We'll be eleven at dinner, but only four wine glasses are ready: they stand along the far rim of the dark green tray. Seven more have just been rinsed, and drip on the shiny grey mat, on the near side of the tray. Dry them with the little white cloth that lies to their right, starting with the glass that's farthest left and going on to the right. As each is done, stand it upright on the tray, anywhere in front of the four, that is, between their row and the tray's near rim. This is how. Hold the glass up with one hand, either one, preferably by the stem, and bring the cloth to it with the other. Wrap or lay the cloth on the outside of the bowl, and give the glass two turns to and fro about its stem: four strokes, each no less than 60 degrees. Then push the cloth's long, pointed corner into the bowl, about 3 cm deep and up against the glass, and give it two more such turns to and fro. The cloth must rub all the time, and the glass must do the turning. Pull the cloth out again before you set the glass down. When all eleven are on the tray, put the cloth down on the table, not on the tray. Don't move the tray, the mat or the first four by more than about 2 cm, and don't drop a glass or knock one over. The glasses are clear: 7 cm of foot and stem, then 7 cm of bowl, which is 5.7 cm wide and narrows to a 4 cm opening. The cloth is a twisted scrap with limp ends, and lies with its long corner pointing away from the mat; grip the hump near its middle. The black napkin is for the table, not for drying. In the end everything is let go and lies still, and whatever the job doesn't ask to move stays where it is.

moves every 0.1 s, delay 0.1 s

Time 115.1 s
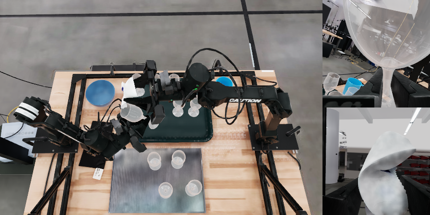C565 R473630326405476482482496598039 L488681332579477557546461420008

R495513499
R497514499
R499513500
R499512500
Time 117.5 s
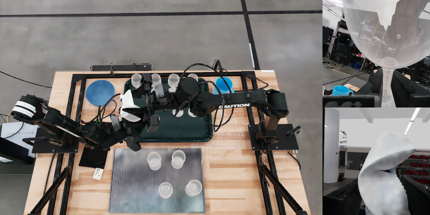C565 R470646326405475481482496598039 L489681331587468537530475408008

L501500497515515500493
L500499498515515499493
L500500498515516500493
L500499497515516500493
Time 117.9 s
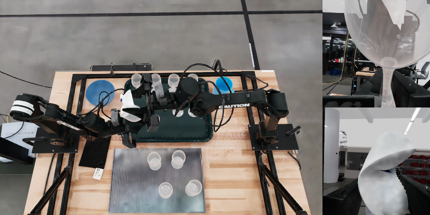C565 R470646326405475481482496598039 L489681330593464510509495401008

L500501497514515500493
L500500497515515500493
L500500497515515500493
L500500497515516500493
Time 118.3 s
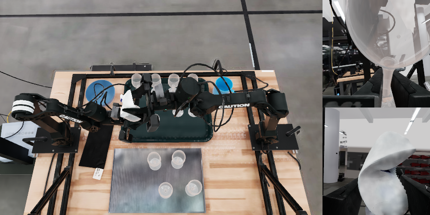C565 R470646326405475481482496598039 L489680329592464483487514402008

L500501498514516500493
L500500498515515500493
L500500498515515500493
L500500498515515500493
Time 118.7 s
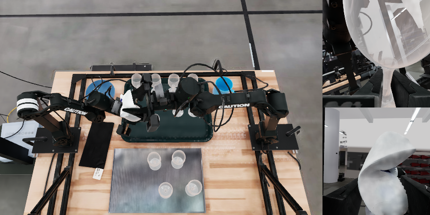C565 R470646326405475481482496598039 L489680328584472453463535414008

L500501500503503500493
L501500502491491499493
L501499503485484499493
L501498503485484500493
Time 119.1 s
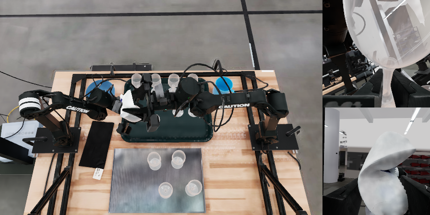C565 R470646326405475481482496598039 L489681328582473450461538416008

L501500503485485501493
L500499503485485500493
L500500503485484500493
L500499503485484500493
